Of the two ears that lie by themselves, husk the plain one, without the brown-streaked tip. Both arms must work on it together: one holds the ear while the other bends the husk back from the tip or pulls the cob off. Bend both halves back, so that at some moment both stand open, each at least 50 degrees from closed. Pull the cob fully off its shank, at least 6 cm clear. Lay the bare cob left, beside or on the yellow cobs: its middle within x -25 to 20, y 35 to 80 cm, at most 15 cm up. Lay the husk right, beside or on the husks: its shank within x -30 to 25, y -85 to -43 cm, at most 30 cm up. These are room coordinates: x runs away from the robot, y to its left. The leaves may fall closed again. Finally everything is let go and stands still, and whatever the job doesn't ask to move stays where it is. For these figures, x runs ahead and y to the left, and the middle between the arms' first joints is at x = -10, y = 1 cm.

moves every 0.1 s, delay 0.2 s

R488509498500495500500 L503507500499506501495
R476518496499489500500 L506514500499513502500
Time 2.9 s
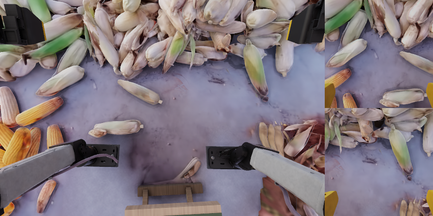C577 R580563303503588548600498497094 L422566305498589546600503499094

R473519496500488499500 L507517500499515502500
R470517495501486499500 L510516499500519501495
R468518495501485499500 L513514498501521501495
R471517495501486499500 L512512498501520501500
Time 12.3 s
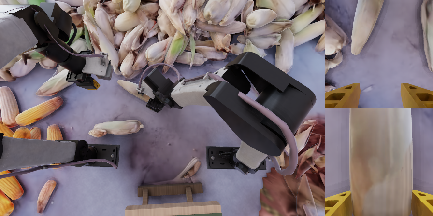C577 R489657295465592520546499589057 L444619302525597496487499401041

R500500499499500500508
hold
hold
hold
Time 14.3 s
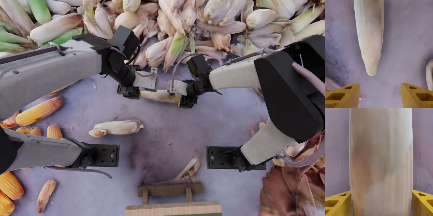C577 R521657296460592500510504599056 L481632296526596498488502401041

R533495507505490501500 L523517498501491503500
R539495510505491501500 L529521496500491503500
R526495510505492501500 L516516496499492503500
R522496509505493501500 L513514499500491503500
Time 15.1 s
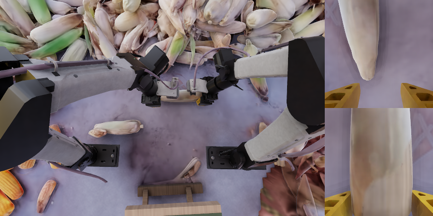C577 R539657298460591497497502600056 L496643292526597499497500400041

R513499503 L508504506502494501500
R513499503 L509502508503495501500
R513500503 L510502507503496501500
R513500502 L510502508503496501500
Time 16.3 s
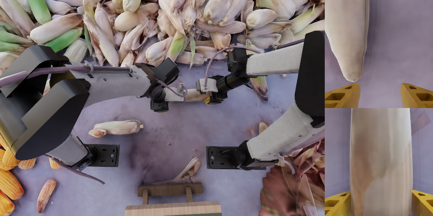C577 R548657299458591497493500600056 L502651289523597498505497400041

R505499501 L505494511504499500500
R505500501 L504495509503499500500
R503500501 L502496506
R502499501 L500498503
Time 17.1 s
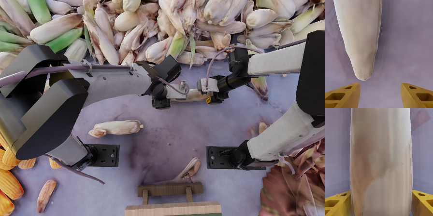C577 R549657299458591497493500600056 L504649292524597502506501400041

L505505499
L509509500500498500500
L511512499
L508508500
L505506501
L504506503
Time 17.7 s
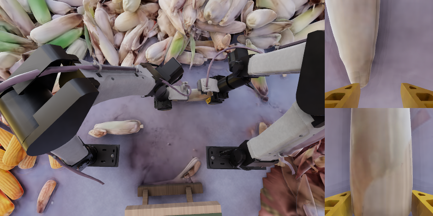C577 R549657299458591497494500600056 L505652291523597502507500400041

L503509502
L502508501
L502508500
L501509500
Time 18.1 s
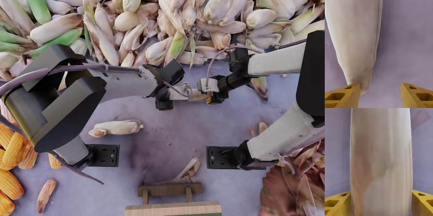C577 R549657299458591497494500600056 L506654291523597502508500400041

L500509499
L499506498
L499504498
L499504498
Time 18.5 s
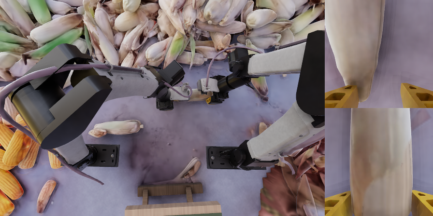C577 R549657299458591497494500600056 L507656292523597503508501400041

L499504498
L499504498
L498503497
L497503497
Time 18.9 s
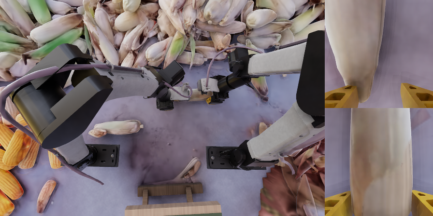C577 R550657300459591497494500600056 L507656292524597503508501400041

L497503497
L496503497
L497502498
L498501499
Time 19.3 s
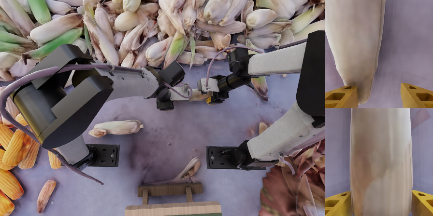C577 R550657300459591497494500600056 L507656292524597503508501400041

hold
hold
L499502491
L500503482500499500500
L502501476500498500494
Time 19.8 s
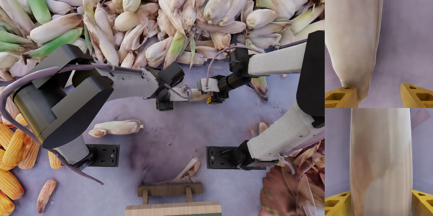C577 R550657300459591497494500600056 L507657291523597503508501400041

L505496477500496499494
R500502499 L508493469499495498494
R499503498 L512492462498495498500
R499503497498502500500 L510492469497496498500
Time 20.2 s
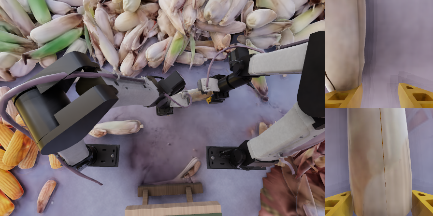C577 R550656300459591499492498600056 L507660286521598506510504401035

R499503496497502500500 L512493471496496497500
R498503496497502500500 L513493471496497496500
R498503497497502500500 L514493468495498496500
R498502497497502501500 L514493469494500496500
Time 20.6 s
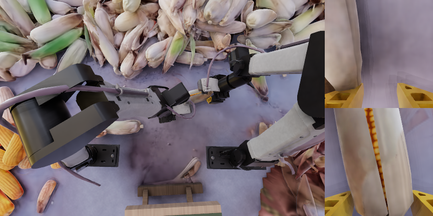C577 R550656300459591498491498600056 L508659280520598509514506401033

R498502497498502501500 L514493471493501495500
R497502498 L515493471493502495500
R497502498 L516493470492503495500
R497502497 L516493469492503494500
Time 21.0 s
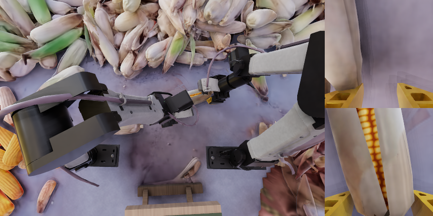C577 R550656300460592498492499600058 L509659277518598514520510403033

R498502497 L517493468491504494500
R498502497498501501508 L518493467490505494500
R498502497 L518493467490506494500
R498501497 L517493469490506493500
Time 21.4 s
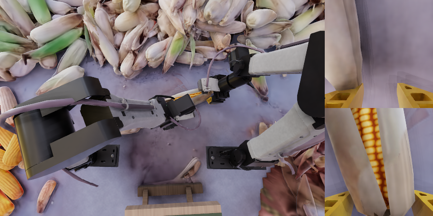C577 R550656300460592498493499600058 L510659275516597516524512404033

R498501497 L516493471489506493500
R498501497 L515493472489507493500
R498501497 L515493473489507493500
R498501498 L515493472489507494500
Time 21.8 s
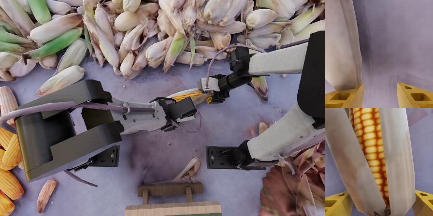C577 R550657300460592499494499600059 L511659274516597517524513404033

R498501498 L515493472489507494500
R498501498 L516493473489507493500
R498501498 L516493473489507493500
R498500498495500501500 L514491475489507493500
R498499498491500500500 L513490477489507493500
R498498499489500500500 L512489476489507494500
R498497500491499500500 L512489477490508494500
R498498501495498500508 L513490478492507494500
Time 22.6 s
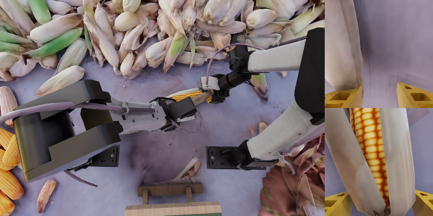C577 R550657300460591493495506600060 L511659273517597516525511404033

R498498502 L514492477492507495500
R498498502 L516493474492505495500
R497498502501497500500 L516493474493502495500
R497499503502497501500 L517493474493501495500
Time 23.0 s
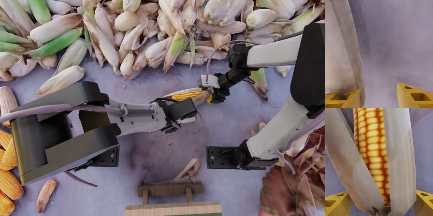C577 R551656300460591487497513599061 L512658271518597513523509403033

R497499503502497501500 L515493478493501496500
R497499504502497501500 L515493480494501496500
R496498503502497501500 L516493481494501496500
R496499504502497501500 L518493480494500496500
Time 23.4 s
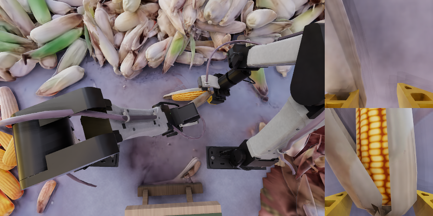C577 R551656299461591486496514599062 L514658268519597513524508403033

R496498504502497501508 L518494480494500496500
R496498504503497502500 L518494481494501496500
R495498505503498502500 L516495484494502497500
R495498505503498502500 L514495487494502497500
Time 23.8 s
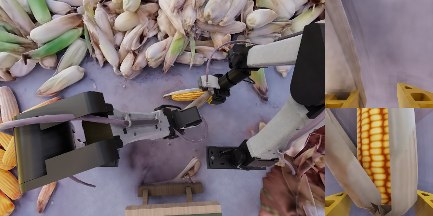C577 R551656299462591485496515599063 L515658266519597513527508404033

R495498504502498502500 L513495488495503497500
R495497504502498502500 L512496489495503497500
R495497504503497502500 L512496489495503497500
R495498505503497502500 L512496489495503497500
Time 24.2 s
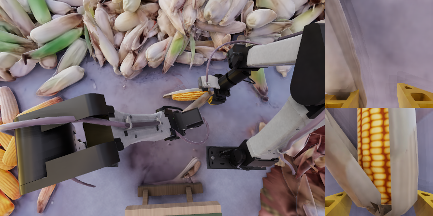C577 R551656299462591485496515599063 L516658265519597513528507404033

R495497505503497502500 L512496490495503497500
R494497505503497503500 L510496492496503497500
R493497505503498503500 L507497495497502497500
R493496506503498503500 L504498498
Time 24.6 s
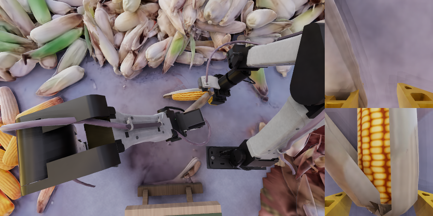C577 R552657299463591484496515599063 L517657263520597510527504404033

R493496506503498504500 L503498500
R492496506503498504500 L501499501
R492495506503498504500 L501499502
R492495506503498504500 L500499503
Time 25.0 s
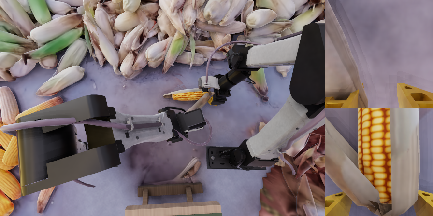C577 R552657298463592484496516599063 L519657261522597507526501403033

R492495506503498504500 L500499503
R492495506503498504500 L500499503
R492495506503498504500 L500499503
R492495507504498504500 L500499503
R492495507504498504500 L500499503
R492495506503498504500 L500499503
R492495506503498504500 L500499502
R492495506504497504500 L500499502
R492495506504497504500 L499499502
R492495506504497504500 L499499502
R492495506504497504500 L499499502
R496498503502499502514 L498499504
R500500500500500500514 L496500505
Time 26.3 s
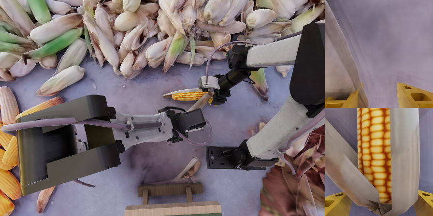C577 R552657298464592484497516599063 L519657261522597506525501403033

R502498500501498499508 L493489506
R506496501502495498500 L491477507501500500500
R511479504504495499500 L492468512502501496506
R516462506504495500500 L494464518502502492506
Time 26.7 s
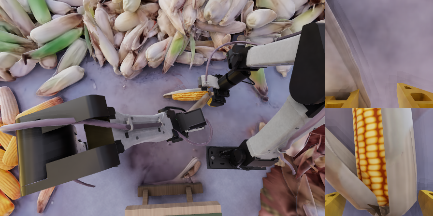C577 R551657298462591484502519598077 L519656261523597507523501403033

R518450513508498501500 L489474520501502493509
R517445518513499501500 L483485518500504495506
R513455516513498501500 L482495511499504497500
R511457510512500501495 L484497512499504496506
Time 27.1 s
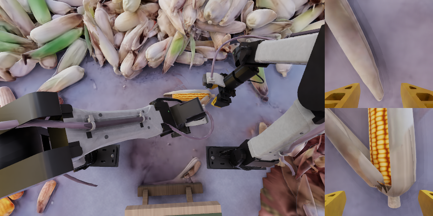C577 R554648296459589480508526596077 L521644267534594509521502402042

R510455505510502502495 L485497513500505495506
R510459505510502502500 L485498512499504496500
R508457505511505502500 L484498514499504495507
R507455501510507503500 L485499517499505493507
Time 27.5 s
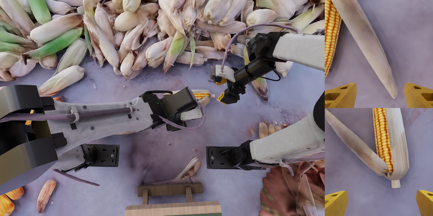C577 R556635296455588485515524596072 L519642272541591509517502402049

R506463501510505502500 L485501512499504495500
R505476505498520499500 L485503513499505495506
R504488504484536496500 L485503516499506493506
R505492503474551495500 L482505525499506492508
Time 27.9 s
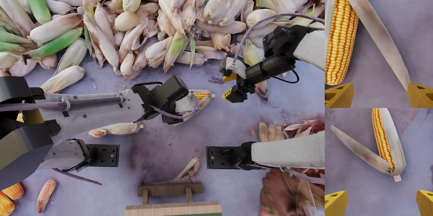C577 R557625295450586494528523593072 L518640279549587508514502401056

R505492504470558494500 L481509525498506493506
R505492504479542495500 L484512512497506497500
R506492504480540495500 L485516508496505499500
R506493504482537495500 L487515509496505498500
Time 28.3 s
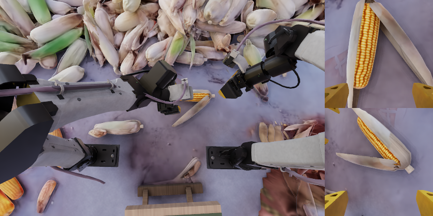C577 R556624296449586494568545558072 L515639289559580510510504401065

R506493504482536494500 L486514514496503498500
R506493504489524495500 L490511509496502499500
R507493504492520495500 L494507508497502499500
R507493504494517495500 L496504510
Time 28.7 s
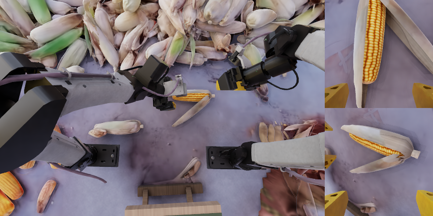C577 R557624297448585493585552512072 L512642293561579506506503400065

R507493504495516495500 L494505511
R507493504496514495500 L493507510
R507493504497512496500 L493508508497500500500
R507493504497511496500 L492508508496500500500
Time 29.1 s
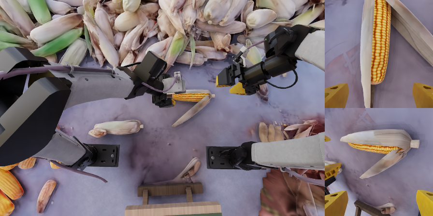C577 R557624297448585493585550484072 L512642296562578506504503400065

R507493504497511496500 L493508508496500500500
R507493504500507496500 L494506506497499501500
R507494504503502496500 L494506502496499501500
R507494504505497496500 L494506500496499501500
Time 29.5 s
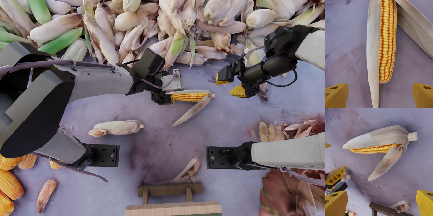C577 R557625297448585493581547466072 L511643299563577505504504400065

R507494504507495496500 L494506500496499501500
R507494504508494496500 L494506500496499501500
R507494504508493496500 L494506500496498501500
R507494504508493496500 L495505500497499501500
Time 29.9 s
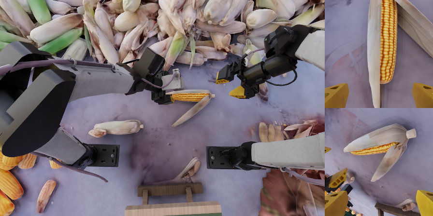C577 R557625297447585493579545458072 L511643299563577505503504400065

R506495503507494496500 L497503500
R505497502505495497500
R503499501503496498500
hold
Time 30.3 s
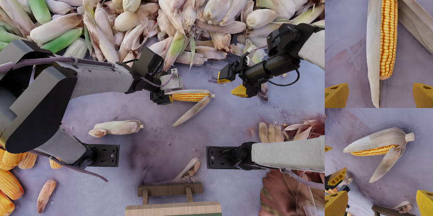C577 R558623298450586495581545463072 L510644299563578503504501400065

hold
hold
hold
hold
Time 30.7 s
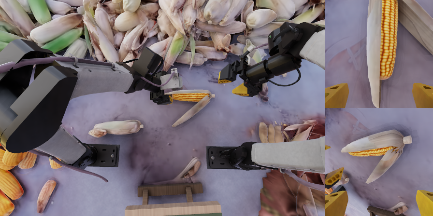C577 R559623298451587496583545466072 L510644299563578503504501400065

R499500500488521500500 L510511499500502500500
R499500500479537499500 L519520499500504500500
R499500500479537499500 L518520498500504500500
R499500500477539499500 L518517496
R499500500477539499500 L518513497
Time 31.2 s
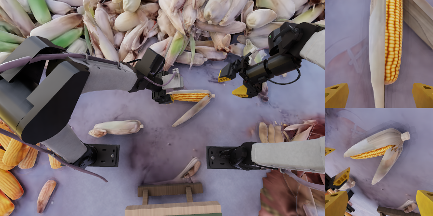C577 R559623298451587496576540449072 L512649301562578502503500400065

R500500500478538499500 L518513498
R499500499480535500500 L515512496
R499501499485525500500 L510508497
R499501499486524500500 L509506498
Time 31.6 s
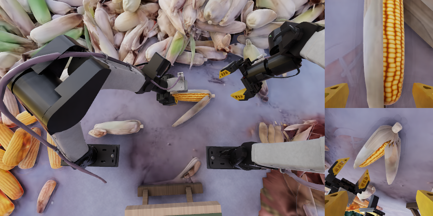C577 R560623298451587496553526419072 L516654300563578501500501400065

R499501499486523500500 L509506500
R499501499485525500500 L510507499
R499501499485525500500 L509508498
R499501499485525500500 L509508499
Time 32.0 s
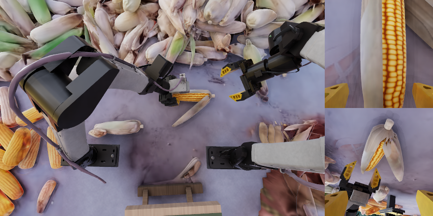C577 R560623298450587496534515407072 L518656300563577500500500400065

R499501499486524500500 L508507499
R499501499489517500500 L506505499
R499501498493511500500 L505503499
R500501499496507500500 L504502500
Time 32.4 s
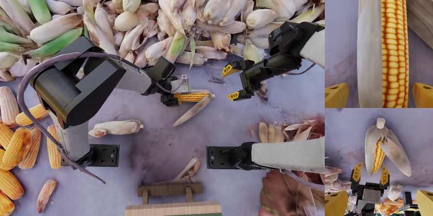C577 R560623298450587496513503401072 L520658300563577499500500400065

R499501499497505500500 L504501500
R499501498497504501500 L503501499
R499501498498503501500 L503501499
L502502499
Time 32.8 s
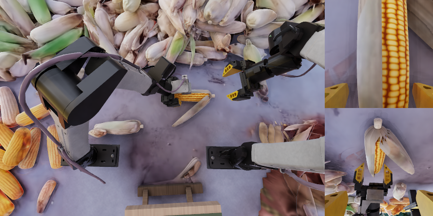C577 R560623298450587496508500400072 L521658300563577500500500400065

hold
hold
R499501498
hold
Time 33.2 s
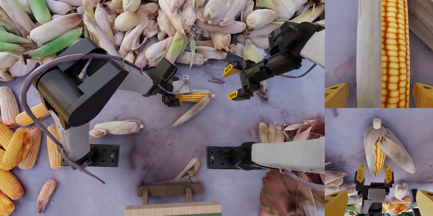C577 R560623298450586496506499400072 L521658300563578501501501400065

R499501498
R499501498
R500501498
hold
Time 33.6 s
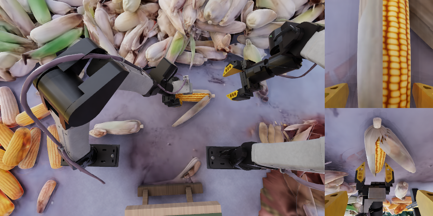C577 R560623298449586497505499400072 L521658300563578502501501400065

hold
L500500499499500500460
L500500499499500501460
L500500500500500500460
L500500500500500500460
L499500500500500500460
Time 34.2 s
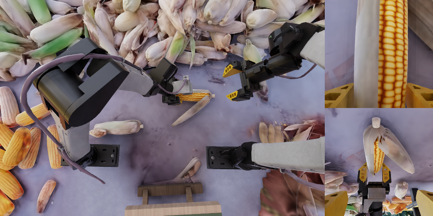C577 R560624297449586496505499400072 L521659300563578501501501400048

hold
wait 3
R495487499499497502467 L499488500
R491474499499494504467 L498476500
R481469506502493504465 L496464501500499500490
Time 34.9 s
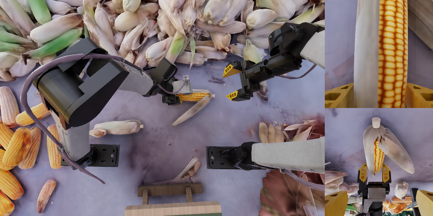C577 R560623297449586495505497400063 L521659300563578501501501400048

R473469513506493504479 L497454504
R462476509505494504481 L498446508504498495490
R459481507503496504490 L500440510506498492490
R457486507502499503493 L495440511506497491490
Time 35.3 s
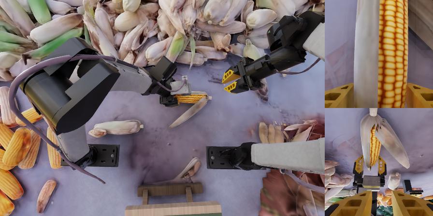C577 R554616295446583489512495401017 L517655297556583498503496400048

R456489508502501503500 L488445510504496492490
R470490508501502502500 L490459507503497494490
R473493505499503501500 L490464506503497494490
R473495505 L489467504503497494490
